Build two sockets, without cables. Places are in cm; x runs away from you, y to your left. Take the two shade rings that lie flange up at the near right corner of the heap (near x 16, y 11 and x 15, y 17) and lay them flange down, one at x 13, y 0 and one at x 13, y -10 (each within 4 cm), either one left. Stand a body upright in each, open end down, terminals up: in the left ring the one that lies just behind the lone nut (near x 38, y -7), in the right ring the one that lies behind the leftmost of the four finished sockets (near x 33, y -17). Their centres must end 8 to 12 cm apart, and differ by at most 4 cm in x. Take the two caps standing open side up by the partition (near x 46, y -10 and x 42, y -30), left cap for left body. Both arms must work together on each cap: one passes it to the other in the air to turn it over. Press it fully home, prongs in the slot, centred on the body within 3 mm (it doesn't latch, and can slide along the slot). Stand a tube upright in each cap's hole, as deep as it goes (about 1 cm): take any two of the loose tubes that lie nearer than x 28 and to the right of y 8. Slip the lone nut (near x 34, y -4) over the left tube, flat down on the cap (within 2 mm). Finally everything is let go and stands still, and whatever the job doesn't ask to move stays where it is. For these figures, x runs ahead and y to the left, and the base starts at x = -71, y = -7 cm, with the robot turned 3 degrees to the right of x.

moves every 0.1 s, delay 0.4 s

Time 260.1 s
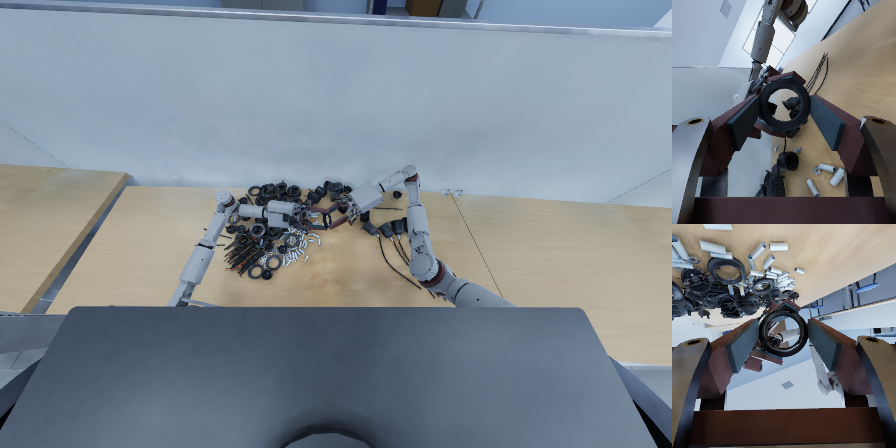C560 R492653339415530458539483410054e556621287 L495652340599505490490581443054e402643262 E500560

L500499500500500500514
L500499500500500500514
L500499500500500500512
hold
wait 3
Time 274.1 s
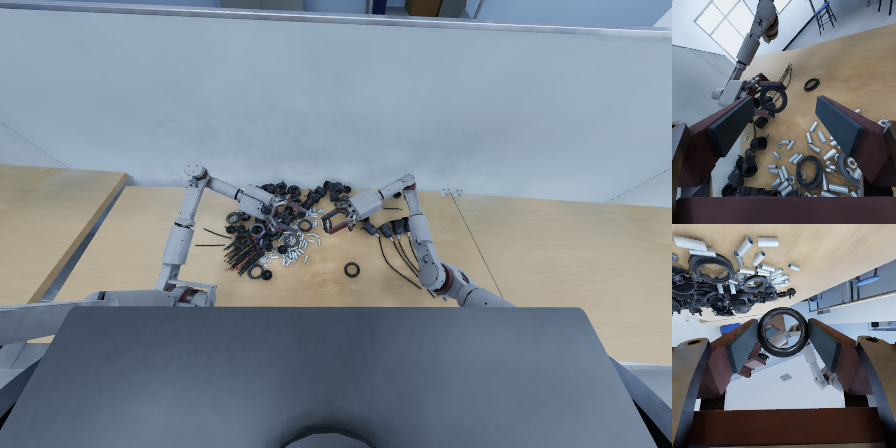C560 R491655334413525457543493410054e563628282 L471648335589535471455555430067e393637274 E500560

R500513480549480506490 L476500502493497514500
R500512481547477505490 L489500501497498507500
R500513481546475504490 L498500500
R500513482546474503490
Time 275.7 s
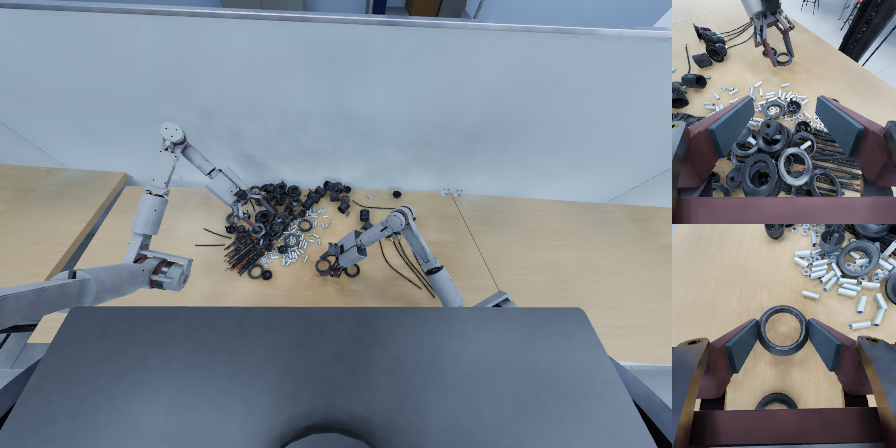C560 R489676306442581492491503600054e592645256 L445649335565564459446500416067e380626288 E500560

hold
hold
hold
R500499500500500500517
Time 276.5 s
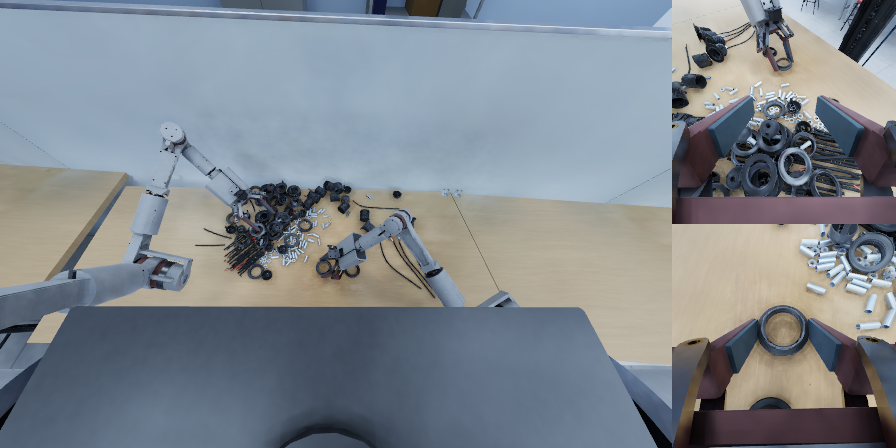C560 R489679306443582493488500599055e593646255 L445649335565564459446500416067e380626288 E500560

hold
hold
hold
hold
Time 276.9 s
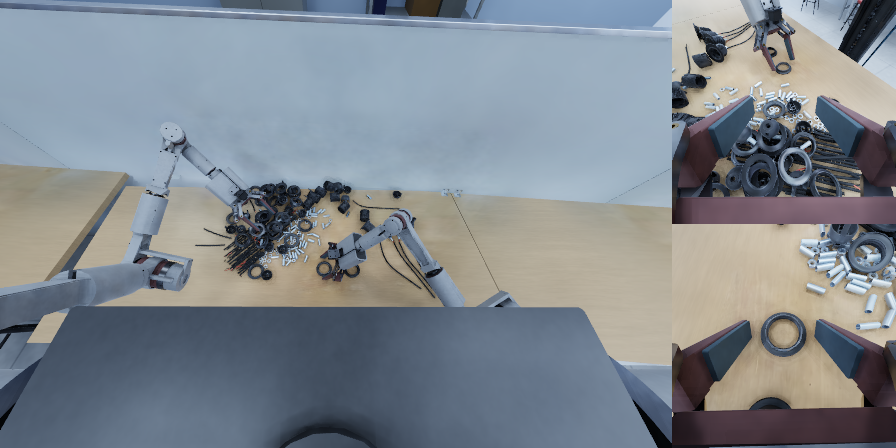C560 R489679306443582493488500599069e593646255 L445649335565564459446500416067e380626288 E500560

R503490501
R506480501
R508477510495509498500
R511476521489517495500
R511481534482529493495
R512488545477539491495
R511491549476543490492
R511490551476545489495
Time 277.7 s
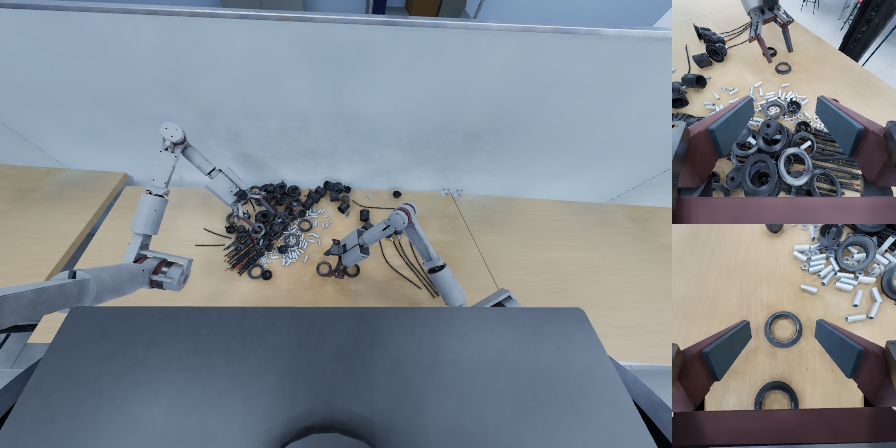C560 R493673308445583492497507600069e591644258 L445649335565564459446500416067e380626288 E500560

R511490550477547489494
R511491551479548490500
R511491550480547490500
R512491550481548490500
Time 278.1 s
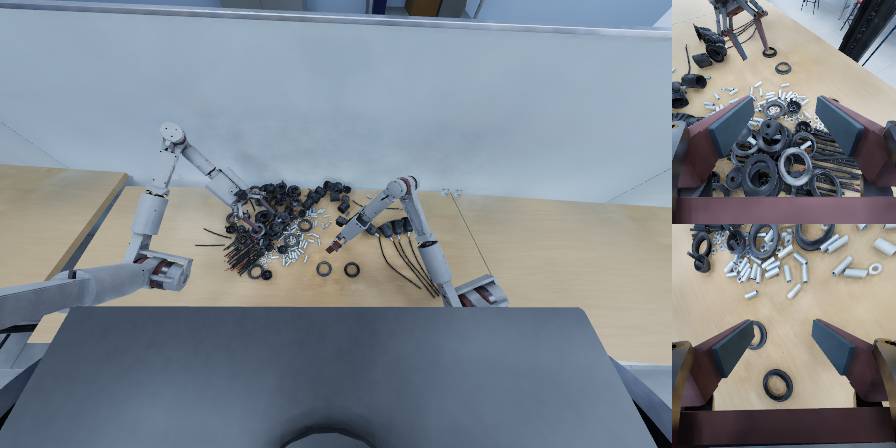C560 R499669326454588493555535576063e579640269 L445649335565564459446500416067e380626288 E500560

R511490550483548490500
R511491549485548489500
R509495540489539491500e495471531
R506499531492530494500e501477525
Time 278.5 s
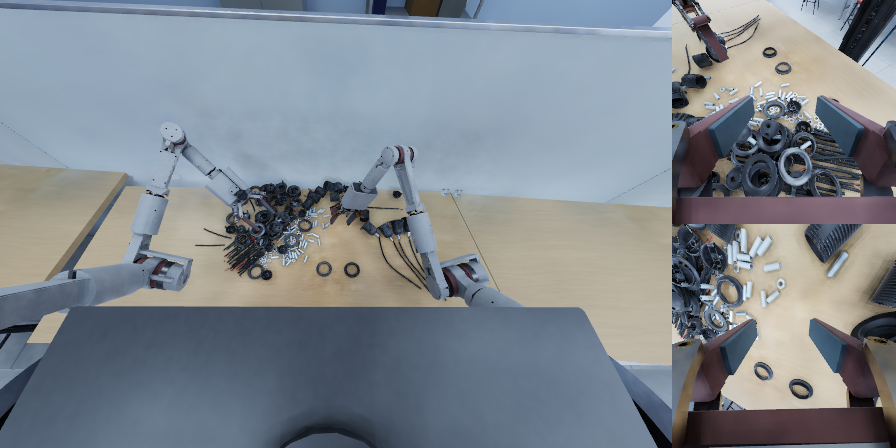C560 R505667348465593494593536505059e568630283 L445649335565564459446500416067e380626288 E500560

R506504518496517496500
R502504506499505499500
R500502501
hold
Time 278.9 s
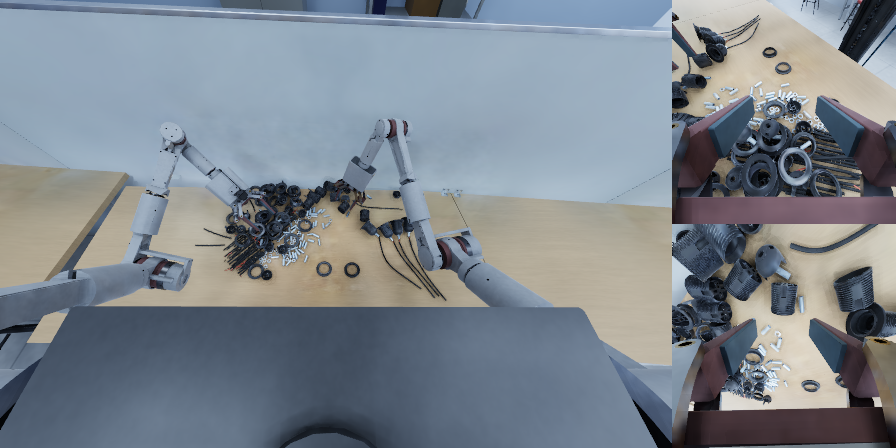C560 R509665366474596494579517441059e562618295 L445649335565564459446500416067e380626288 E500560

hold
hold
R500506501500498500500
R499513502499496500500
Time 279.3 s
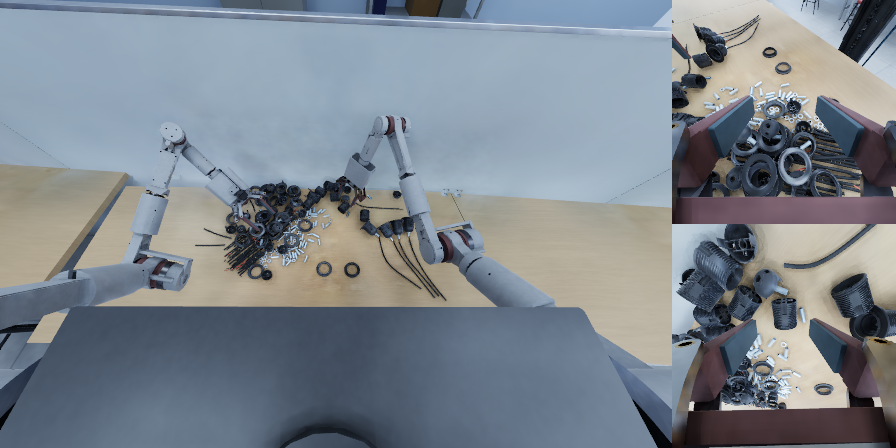C560 R510666369476597495573514433059e562615298 L445649335565564459446500416067e380626288 E500560

R499517502499496500494
R499519502500495500494
R499517502500496500495
R500515501500498499500e507499503
R500512499e508501502
R502511498
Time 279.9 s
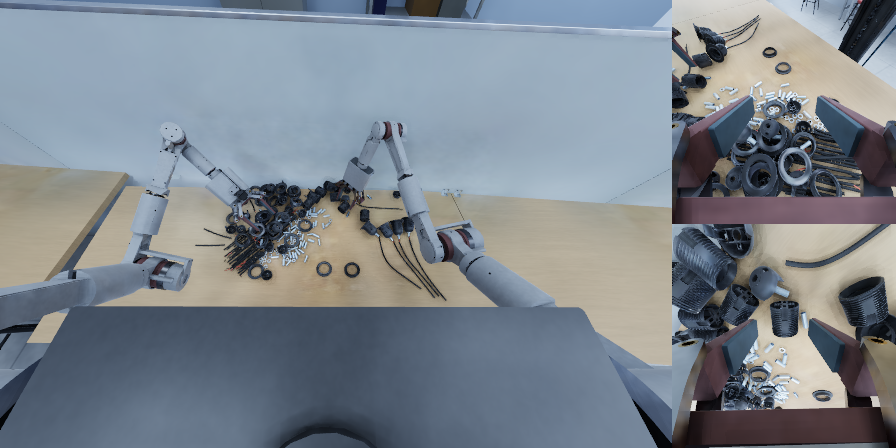C560 R510672370476597492576514436055e562615298 L445649335565564459446500416067e380626288 E500560

R501506500
R501502501
R500500501500499500460
R500500501500499500460
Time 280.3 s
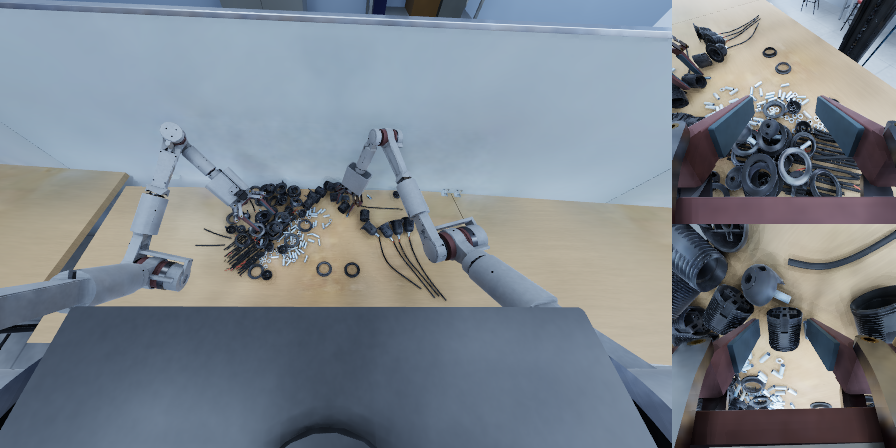C560 R509678370477597492578514439053e564615299 L445649335565564459446500416067e380626288 E500560

R500500500500500500460
R500499500500500500465
R500500500500500500465
R500500500500500500465
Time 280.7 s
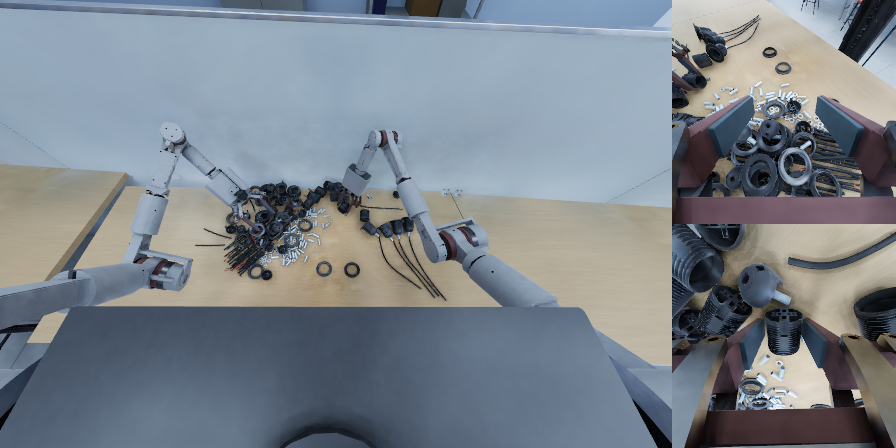C560 R509679370476597492578514439040e565615299 L445649335565564459446500416067e380626288 E500560

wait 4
R500492499
R500484499
R496481491503491505490
R493480481507483509490
R490485466513473513490
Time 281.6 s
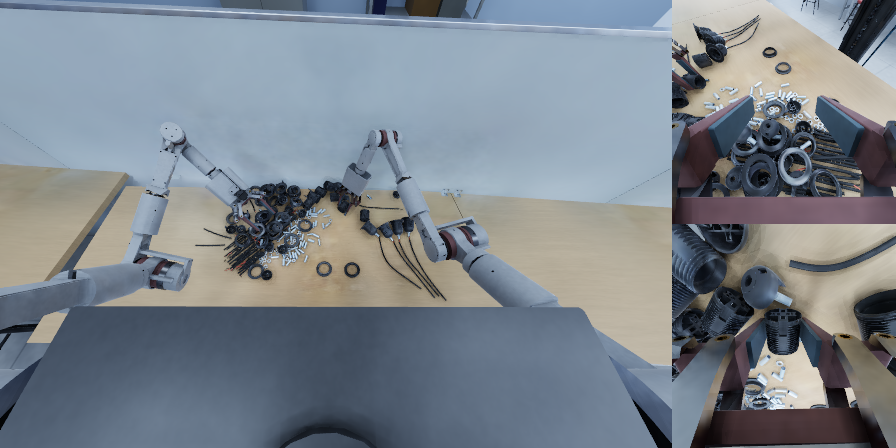C560 R509679370477597492578514439036e565616299 L445649335565564459446500416067e380626288 E500560

R486491455518464517490
R486496448523461517490e533543449
R486495446526462517490e537539447
R486496445529463515490
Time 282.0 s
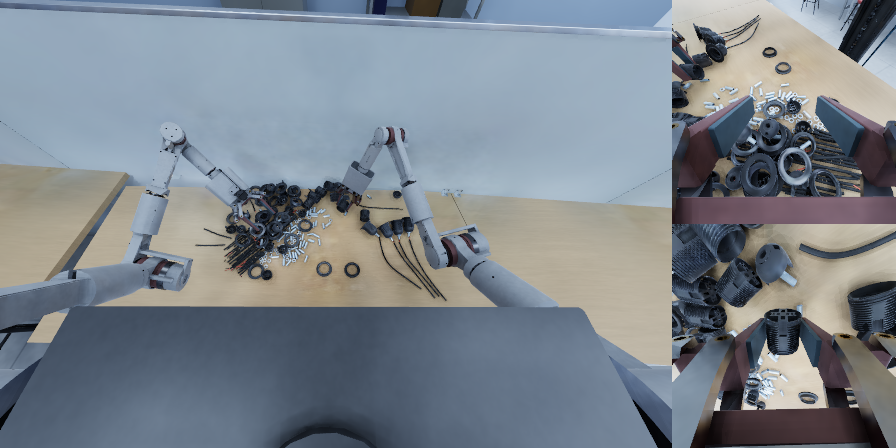C560 R507671365469595495587526457036e568621294 L445649335565564459446500416067e380626288 E500560

R486495446531464515490
R486495445533466514490
R487495445535468513490
R486496445536471511490
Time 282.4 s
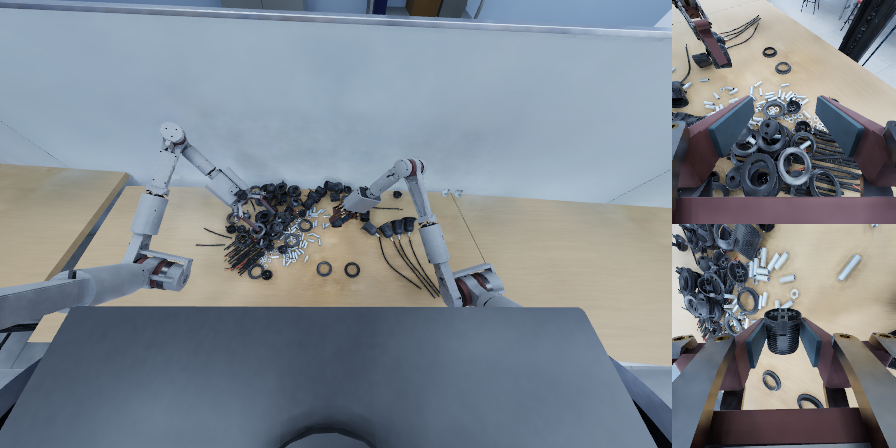C560 R500667344446584503582552525036e580638273 L445649335565564459446500416067e380626288 E500560

R487497447537475510490
R490502458529482507490
R494508469520488505490
R497508485510494503490
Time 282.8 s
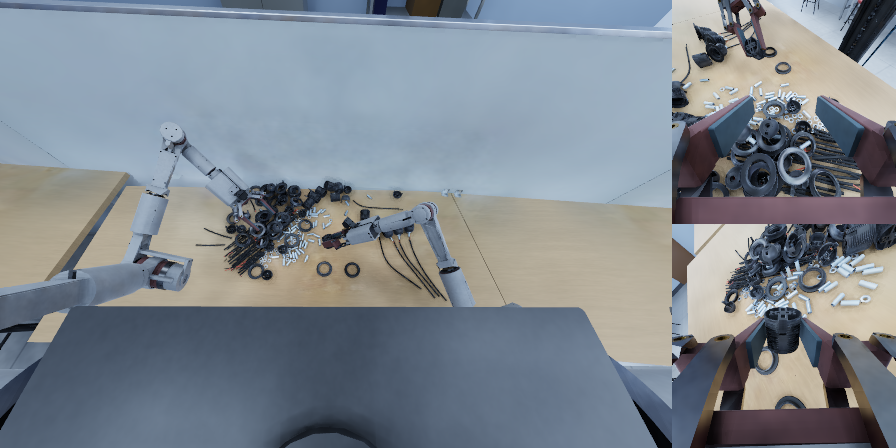C560 R493663322426566511543534584036e596646249 L445649335565564459446500416067e380626288 E500560

R501509493
R500503499
hold
hold
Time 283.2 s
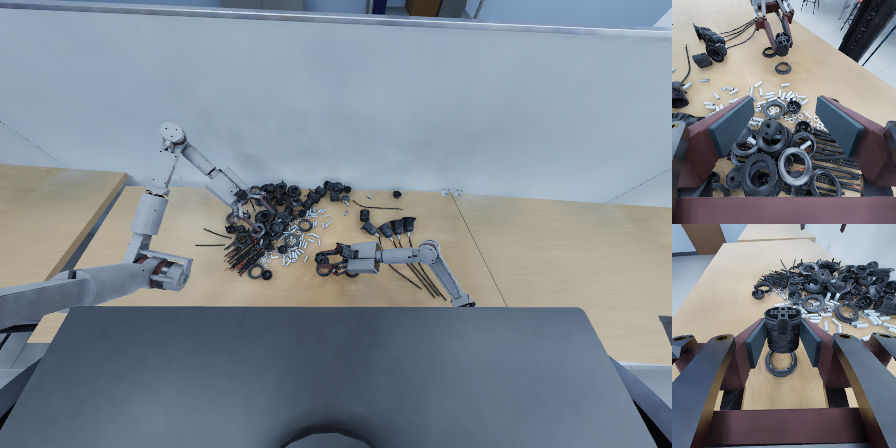C560 R488664307417553515518501598036e608647231 L445649335565564459446500416067e380626288 E500560

hold
R501506500500500500505
R502513500
R502518499
R502520499498500500500
R500516499
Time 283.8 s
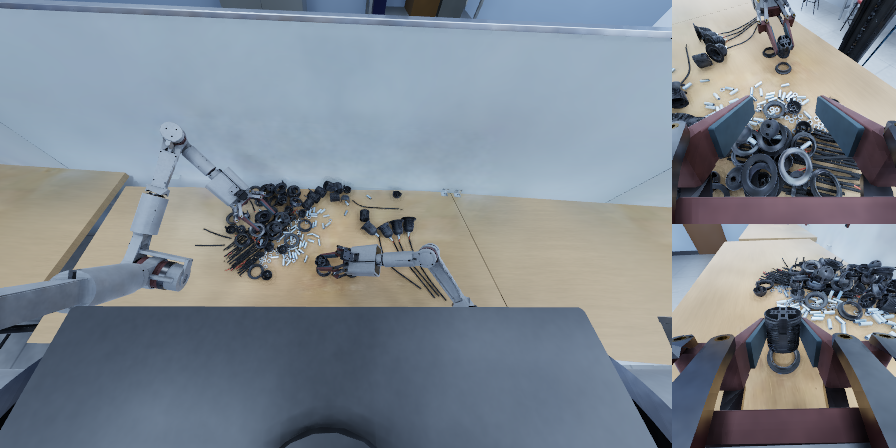C560 R488665307416553515518500598036e609647229 L445649335565564459446500416067e380626288 E500560

R497511500
R495507500500500501500
R494504501500500502500
R497503501501500505500
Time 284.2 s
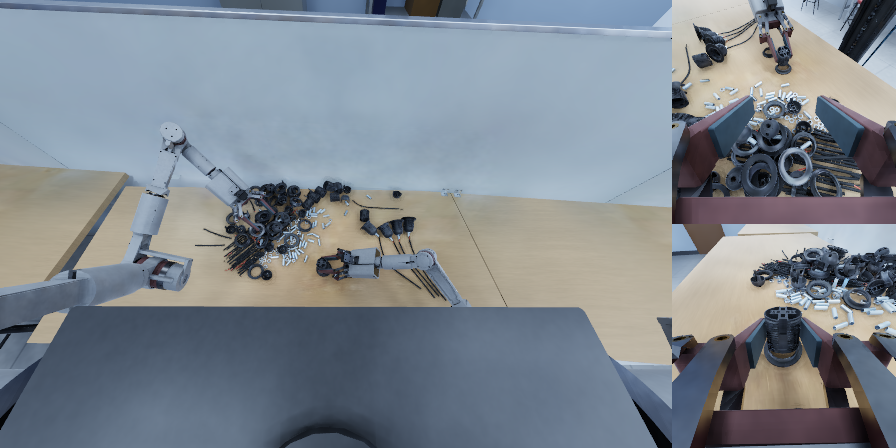C560 R489672307416553515518501598037e610647228 L445649335565564459446500416067e380626288 E500560

R499503500501500508500
R501504500501500511500
R503503501502500514500
R502503500501500514500
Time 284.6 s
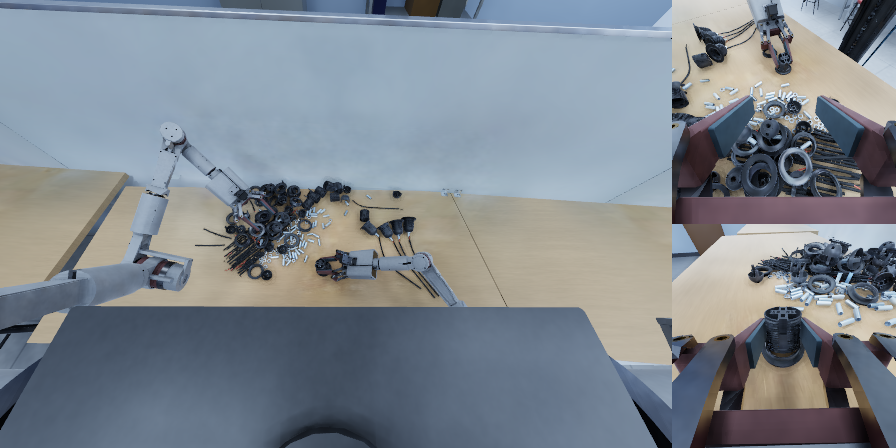C560 R487675307415550515518501598037e609647226 L445649335565564459446500416067e380626288 E500560

R500502500501501513500
R499501500501501510500
R499501498500500508500
R499500499500500504500
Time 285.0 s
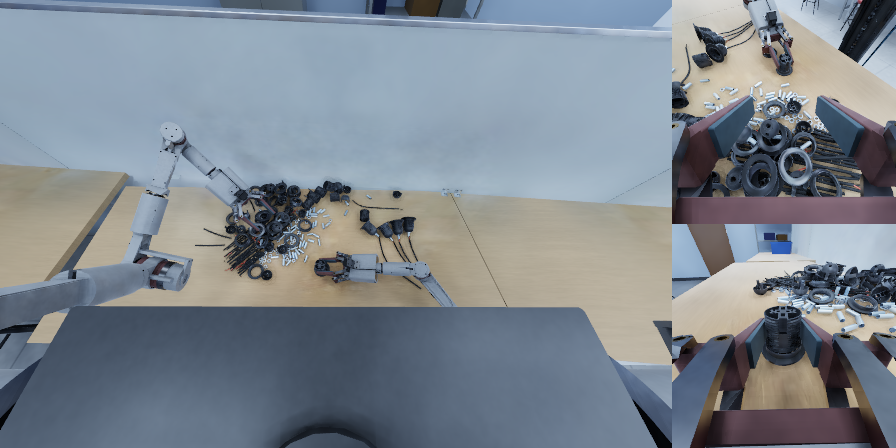C560 R487676307407534515516501599037e610646222 L445649335565564459446500416067e380626288 E500560

hold
hold
hold
hold
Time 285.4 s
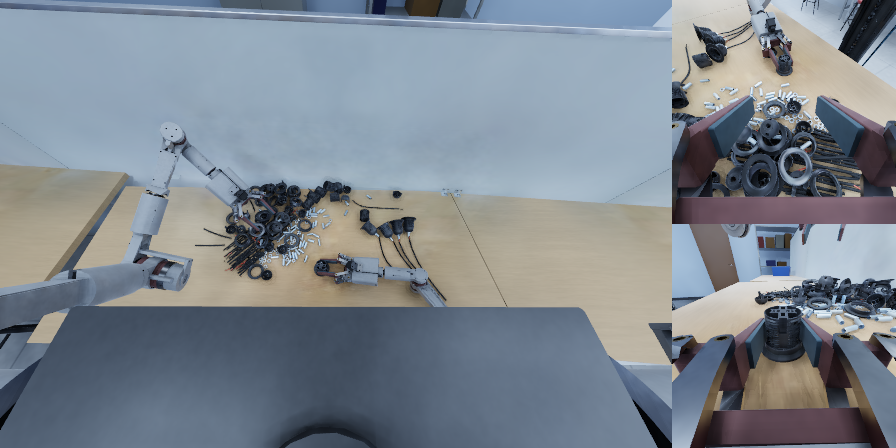C560 R487676307403520516516501599037e606647218 L445649335565564459446500416067e380626288 E500560

R501501500
R500503500
R500504500
R500504500
R500503499
R500503499
R500503499
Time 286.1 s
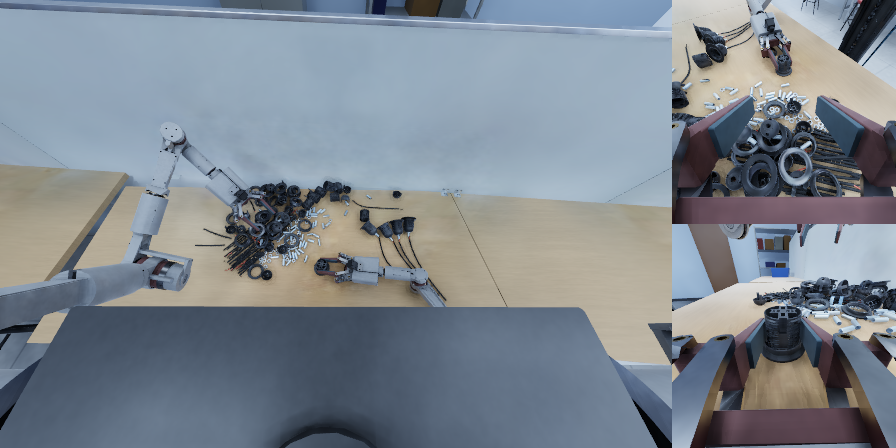C560 R487676308403520517517501599037e606647218 L445649335565564458446500416067e380626288 E500560

R500503499
R501503499
R501503499
R501503499
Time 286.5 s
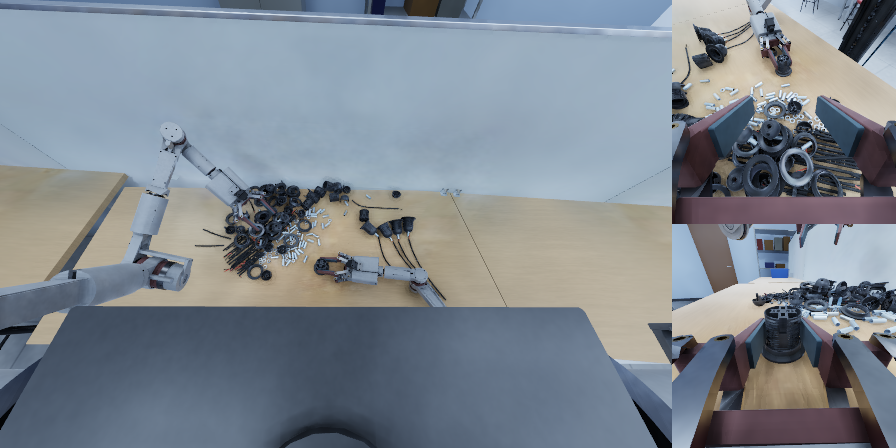C560 R487676308403519517517500599037e605647218 L445649335565564458446500416067e380626288 E500560

R501503499
R501503499
R500503499
R501503499
R501503499
R501503499
R501497499500500499490
R501492499
R500487499499500494490
R499482501498500489490
R499481501498499483490
R499482502498500479490
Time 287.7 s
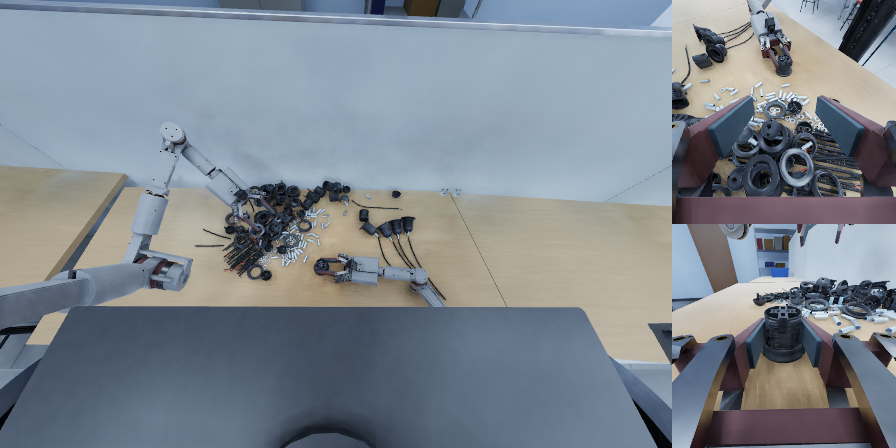C560 R487676307403520516517501599037e606647218 L445649335565564459446500416067e379626288 E500560

R499485503500500484490
R499489503501499490490
R499495501500500495490
R499496501
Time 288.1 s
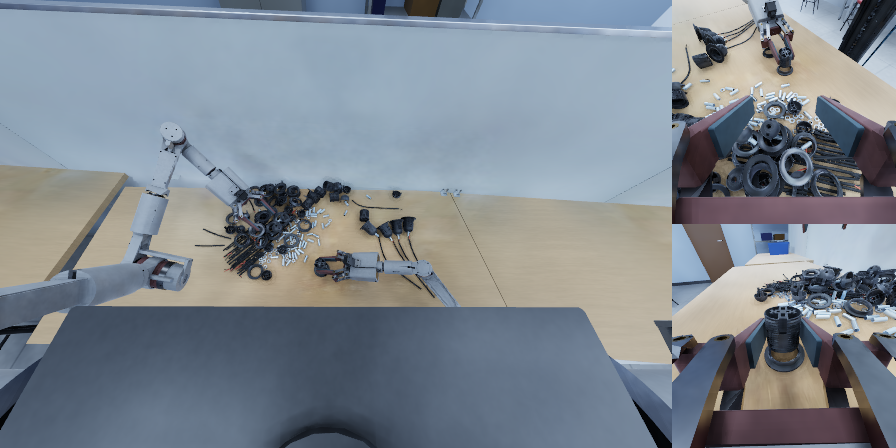C560 R487671307410541515518504598037e611646224 L445649335565564459446500416067e380626288 E500560

hold
hold
hold
R501508498500499500505
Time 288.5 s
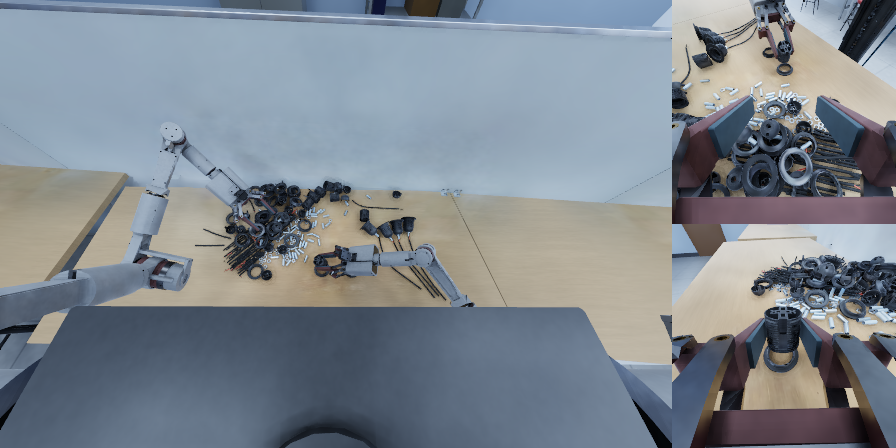C560 R487667308416552515518501598037e610647232 L445649335565564459446500416067e380626288 E500560

R503518497
R503520496
R501517497
R497512499
R494507500500501501500
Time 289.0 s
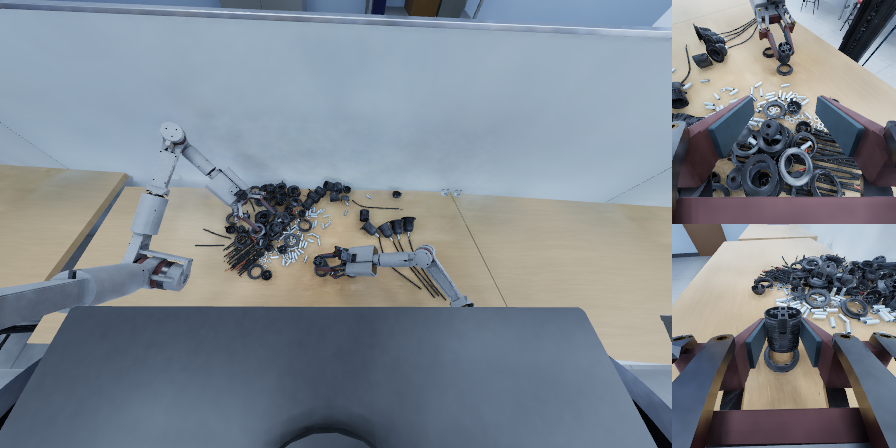C560 R487669307416552515518501598037e611647231 L445649335565564459446500416067e380626288 E500560

R495504500501500504500
R498504500501500506500
R500505500501500510500
R501504499501500514500
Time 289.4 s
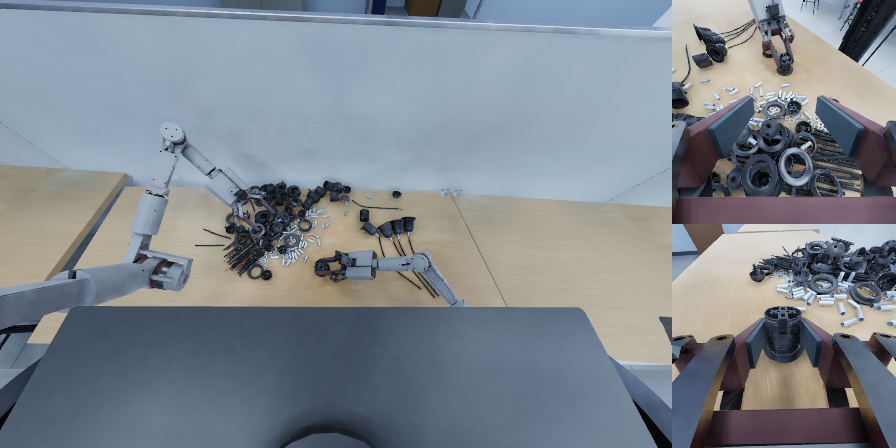C560 R487675307416552515518501598037e611647228 L445649335565564459446500416067e380626288 E500560

R502504500501500515500
R501502501502500515500
R500502501501501511500
R500502499500501508500
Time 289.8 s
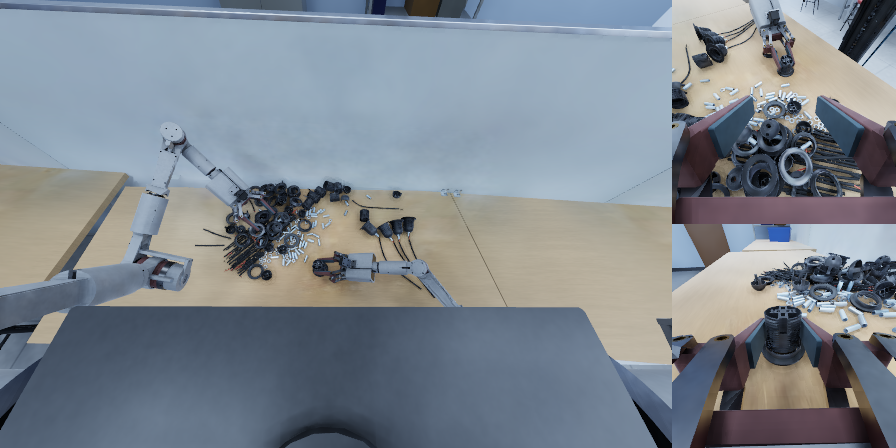C560 R485676307410540515517501599037e611647225 L445649335565564459446500416067e380626288 E500560

R500501499500500504500
hold
R500500500500500500500 B500500500
R500500500
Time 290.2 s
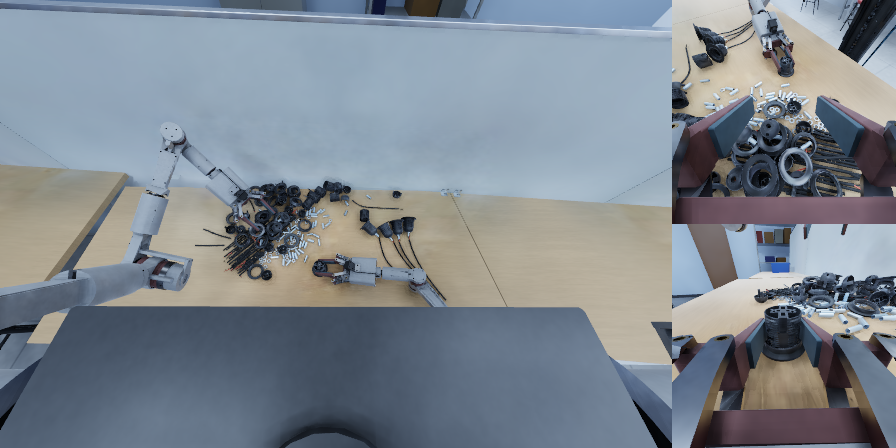C560 R485677307404522516517501599037e609646220 L445649335565564459446500416067e380626288 E500560

hold
hold
hold
R500499501499500495500
